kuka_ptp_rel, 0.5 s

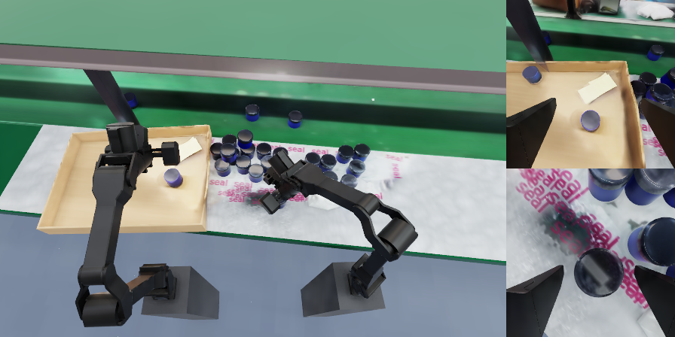R joints 39 98 66 -38 -1 -3, 289 -67 78, 25 22 -94, 67 -74 0, 71. L joints 0 69 73 -45 -1 0, 346 311 290, 76 2 -65, 3 -100 -1, 86. Camera -110 16 959, 49 0 -87, -2 -100 -2

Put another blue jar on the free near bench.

R: PTP_REL {A1 -1.57, A2 4.84, A3 6.19, A4 -0.08, A5 -0.99, A6 -1.37}
R: GRIP(71.7)
